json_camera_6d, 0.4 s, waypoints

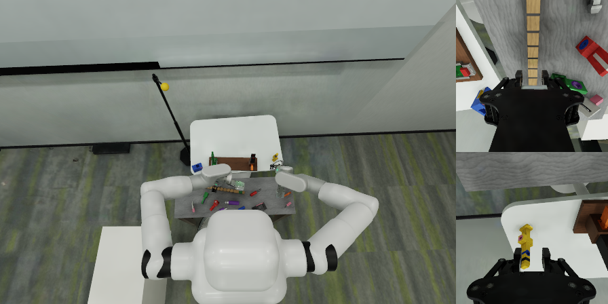R 274 78 1298, 3 -12 99, -100 -4 3, 25. L -82 196 1314, -22 32 92, -16 92 -36, 29. Camera 1368, -2 -38 -93
{"right": {"position": [0.274, 0.078, 1.298], "rotation": [-0.031, 0.992, 0.124, -0.999, -0.035, 0.030], "gripper": 0.025}, "left": {"position": [-0.082, 0.196, 1.314], "rotation": [0.963, 0.223, 0.150, -0.157, 0.920, -0.360], "gripper": 0.029}}

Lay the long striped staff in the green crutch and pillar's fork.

{"right": {"position": [0.274, 0.078, 1.298], "rotation": [-0.030, 0.992, 0.124, -0.999, -0.034, 0.031], "gripper": 0.026}, "left": {"position": [-0.088, 0.209, 1.342], "rotation": [0.957, 0.234, 0.172, -0.156, 0.914, -0.375], "gripper": 0.030}}
